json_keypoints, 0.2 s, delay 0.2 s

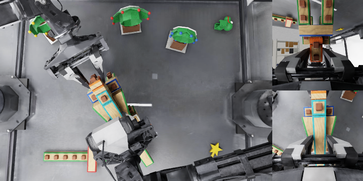R -35 35 189, 59 30 -75, 51 -86 5, 31. L 60 92 215, -67 -42 -61, 51 -86 4, 31. Camera -7 -11 712, 9 -1 -100, 2 -100 1
{"right": {"points": [-105.8, -1.0, 279.4, -48.2, 57.2, 188.0, -22.1, 13.1, 190.7]}, "left": {"points": [139.6, 143.1, 288.6, 72.7, 70.3, 215.9, 46.7, 114.4, 213.8]}}

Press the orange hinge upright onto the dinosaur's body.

{"right": {"points": [-103.2, 0.0, 280.4, -37.5, 44.2, 189.7, -27.4, 27.0, 190.8]}, "left": {"points": [140.2, 142.9, 289.1, 78.7, 61.3, 216.6, 42.1, 123.4, 213.7]}}
